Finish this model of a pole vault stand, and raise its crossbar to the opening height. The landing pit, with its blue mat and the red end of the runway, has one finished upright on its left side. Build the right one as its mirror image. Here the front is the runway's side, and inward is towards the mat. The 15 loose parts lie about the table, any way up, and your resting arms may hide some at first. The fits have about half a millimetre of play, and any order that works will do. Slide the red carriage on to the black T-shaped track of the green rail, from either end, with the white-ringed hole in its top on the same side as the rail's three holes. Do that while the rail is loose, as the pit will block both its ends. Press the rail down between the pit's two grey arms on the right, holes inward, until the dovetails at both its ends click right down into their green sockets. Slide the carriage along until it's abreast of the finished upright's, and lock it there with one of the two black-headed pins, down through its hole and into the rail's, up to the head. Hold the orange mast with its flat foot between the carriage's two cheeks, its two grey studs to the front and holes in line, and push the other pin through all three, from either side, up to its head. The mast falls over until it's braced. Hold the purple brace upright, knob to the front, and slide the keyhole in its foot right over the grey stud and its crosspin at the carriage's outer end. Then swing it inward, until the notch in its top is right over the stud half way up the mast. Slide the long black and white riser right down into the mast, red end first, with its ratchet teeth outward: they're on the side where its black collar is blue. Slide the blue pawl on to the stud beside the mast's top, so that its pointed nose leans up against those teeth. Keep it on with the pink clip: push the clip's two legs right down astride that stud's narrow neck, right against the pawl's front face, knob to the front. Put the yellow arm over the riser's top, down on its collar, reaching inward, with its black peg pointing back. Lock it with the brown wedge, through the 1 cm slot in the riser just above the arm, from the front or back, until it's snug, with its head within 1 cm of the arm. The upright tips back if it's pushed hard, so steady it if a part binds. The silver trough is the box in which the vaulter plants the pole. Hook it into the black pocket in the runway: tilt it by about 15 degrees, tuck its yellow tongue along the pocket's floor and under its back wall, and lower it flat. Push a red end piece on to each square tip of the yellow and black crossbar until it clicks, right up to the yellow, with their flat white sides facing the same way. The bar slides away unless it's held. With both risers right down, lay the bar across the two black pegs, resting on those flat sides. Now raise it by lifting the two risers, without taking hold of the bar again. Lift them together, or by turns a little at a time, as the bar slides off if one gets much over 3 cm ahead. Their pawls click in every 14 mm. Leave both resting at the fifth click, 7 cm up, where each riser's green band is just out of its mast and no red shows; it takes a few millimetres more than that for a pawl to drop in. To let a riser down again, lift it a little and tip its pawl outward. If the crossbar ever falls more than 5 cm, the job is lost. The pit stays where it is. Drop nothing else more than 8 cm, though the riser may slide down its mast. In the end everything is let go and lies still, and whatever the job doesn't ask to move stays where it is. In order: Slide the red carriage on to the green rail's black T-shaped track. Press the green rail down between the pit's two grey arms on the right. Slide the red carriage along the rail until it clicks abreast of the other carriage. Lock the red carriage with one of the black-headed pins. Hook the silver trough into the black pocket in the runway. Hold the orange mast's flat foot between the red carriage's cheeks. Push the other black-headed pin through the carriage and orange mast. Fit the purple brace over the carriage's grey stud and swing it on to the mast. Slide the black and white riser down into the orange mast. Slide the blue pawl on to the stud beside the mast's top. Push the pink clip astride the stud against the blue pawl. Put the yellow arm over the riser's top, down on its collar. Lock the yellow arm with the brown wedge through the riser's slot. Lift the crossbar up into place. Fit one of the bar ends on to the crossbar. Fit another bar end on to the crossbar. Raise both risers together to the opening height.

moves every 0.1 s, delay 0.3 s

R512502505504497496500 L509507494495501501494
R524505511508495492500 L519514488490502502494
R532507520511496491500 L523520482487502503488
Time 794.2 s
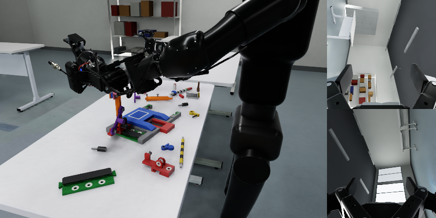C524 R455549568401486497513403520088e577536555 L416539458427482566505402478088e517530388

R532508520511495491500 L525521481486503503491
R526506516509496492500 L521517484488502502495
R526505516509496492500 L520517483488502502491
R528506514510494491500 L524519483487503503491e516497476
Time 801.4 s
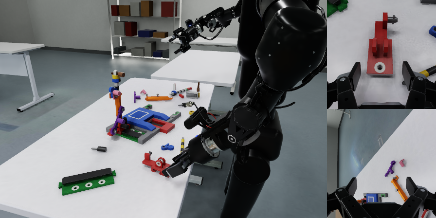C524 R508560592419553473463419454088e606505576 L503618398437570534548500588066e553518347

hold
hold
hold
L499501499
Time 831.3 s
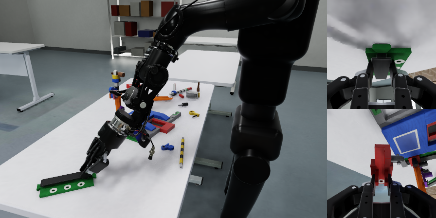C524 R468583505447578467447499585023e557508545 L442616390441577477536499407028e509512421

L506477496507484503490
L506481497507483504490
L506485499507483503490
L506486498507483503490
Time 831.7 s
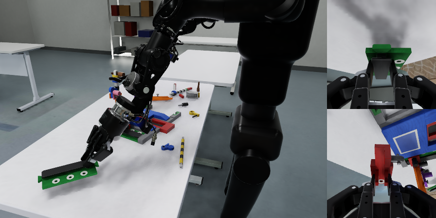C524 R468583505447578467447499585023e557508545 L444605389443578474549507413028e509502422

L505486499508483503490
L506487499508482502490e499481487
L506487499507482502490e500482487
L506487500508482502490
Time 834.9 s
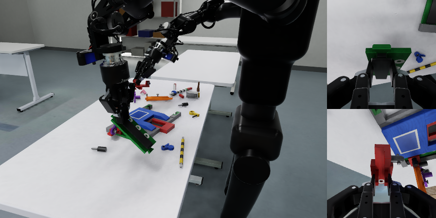C524 R468583505447578467447499585023e557508545 L471581408509599506540490591028e512478398

L506497507507483496490e501497502
L505497508507483496490e501496504
L506497509507484496490
L506498509507484496490
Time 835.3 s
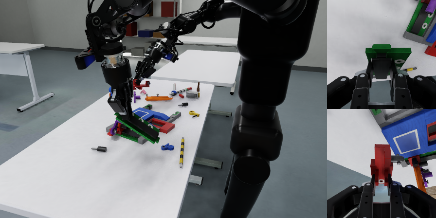C524 R468583505447578467447499585023e557508545 L474580413512597521515478596028e512477396

L506498509507483496490
L505498510507483496490
L505499510507483495490
L505499510506483495490
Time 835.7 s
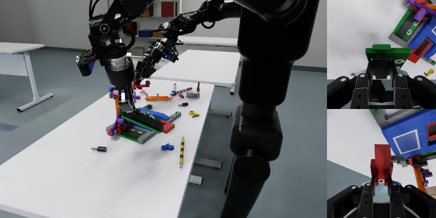C524 R468583505447578467447499585023e557508545 L477579418510593535489466594028e513476397

L506500511506483496490
L506500512507484496490
L507500512507484495490
L505500513506483495490
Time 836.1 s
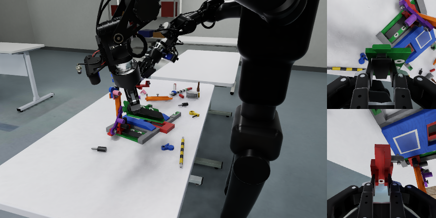C524 R468583505447578467447499585023e557508545 L479579424506588547464458583028e513475398

L506500514506483495490e504497488
L506501514506483495490e504498483
L505499516507482495490
L505500516507483495490
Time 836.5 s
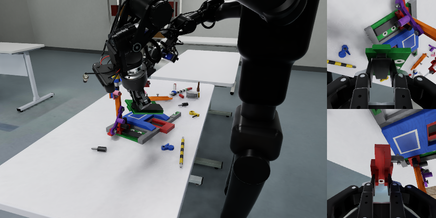C524 R468583505447578467447499585023e557508545 L481579430499583555442455567028e514474397

L505501515506485495490
L504501513505487496490
L503501511504490497490e501501492
L503500509503492497490e501501492
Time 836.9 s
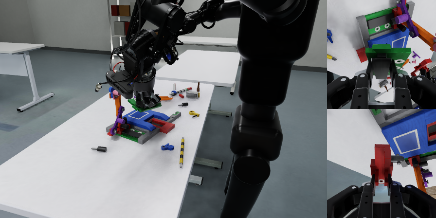C524 R468583505447578467447499585023e557508545 L483580437490578562424454545028e515473394

L502500506503492497490
L502500506502493498490
L500500506502493499490
L501500507503494498490
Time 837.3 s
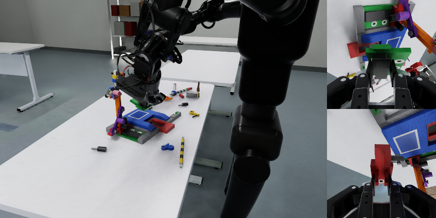C524 R468583505447578467447499585023e557508545 L484580441485576564417456533028e515473393

L501500505502495499490
hold
hold
L498498500
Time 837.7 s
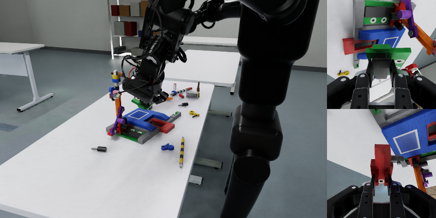C524 R468583505447578467447499585023e557508545 L485580444481574564413457524028e515473393

L498499500
L498499500
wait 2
L501501508502493497490
L503502516504485495490
L509505520505484493490
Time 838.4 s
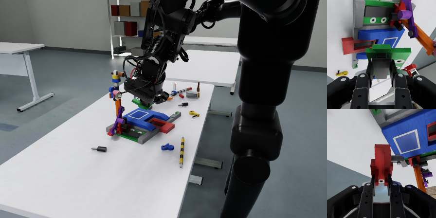C524 R468583505447578467447499585023e557508545 L485580444481574564413457524028e514474393

L509506521504484493490
L508506521503484493490
L509506522504484493490
L509507522503484493490
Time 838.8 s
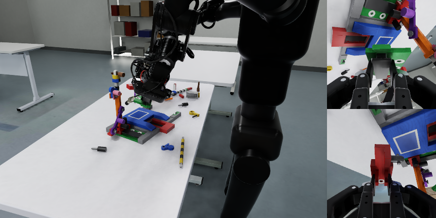C524 R468583505447578467447499585023e557508545 L485581451470572563407463498028e513475395

L509508523503485492490
L509507524503486493490
L508507520502488494490
L508506517501491495490
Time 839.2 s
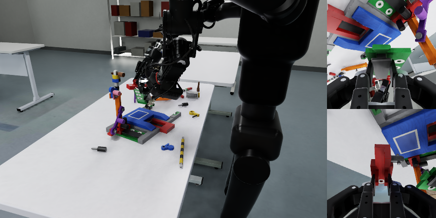C524 R468583505447578467447499585023e557508545 L486583460462572558408473472028e511478400

L505505513500493496490
L504505511501495497490
L503504509501496498490
L503503508500496497490
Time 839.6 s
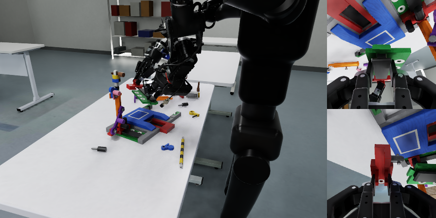C524 R468583505447578467447499585023e557508545 L488585467458574553412481457028e510482405

L502503508500497497490
L502503508501497498490
L502503507500496498490
L502502505e501499510
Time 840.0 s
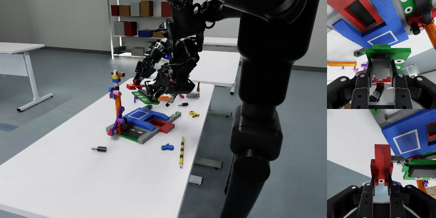C524 R468583505447578467447499585023e557508545 L488586470457575551414484451028e509483408

L501500502e501498508
L501500501
hold
L502500501
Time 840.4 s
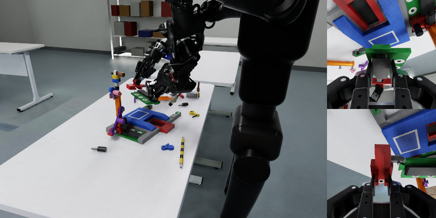C524 R468583505447578467447499585023e557508545 L489587471456575549416486447028e509484411

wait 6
L499502503
L497503505500501501490
L496503506
L497503506
L497502505
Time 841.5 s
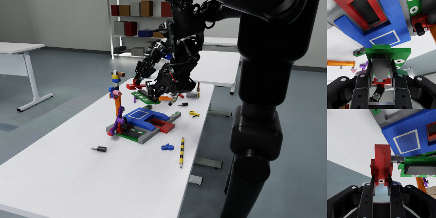C524 R468583505447578467447499585023e557508545 L488588472456575550416485448028e509484412

L497501505e502497511
L497501505e503496512
L497499506
L497500505500501501490
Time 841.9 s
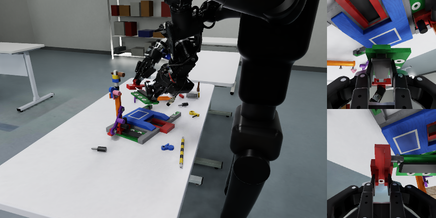C524 R468583505447578467447499585023e557508545 L488589474457575550416486448028e509485414

L496500505
L498499503
L499498501
L500497501e503494506
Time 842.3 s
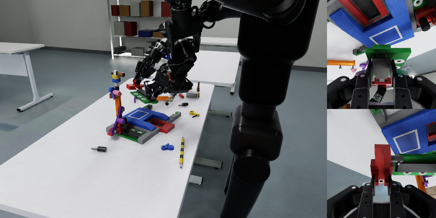C524 R468583505447578467447499585023e557508545 L486588477456575550415485449028e510484417

L500497500e503494506
hold
hold
hold
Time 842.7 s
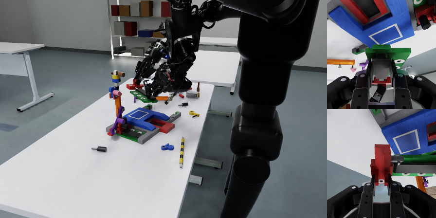C524 R468583505447578467447499585023e557508545 L486587477456575550415485449028e510483418

hold
L500500500
L500499500
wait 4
L500499500
L500498500
L500498500
hold
hold
hold
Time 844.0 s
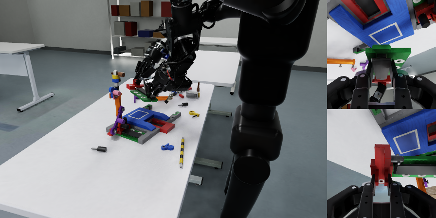C524 R468583505447578467447499585023e557508545 L486587477456575550415485449028e511482418

L500498501
L500498501
L500498501
hold
hold
hold
L500501500
L500502500
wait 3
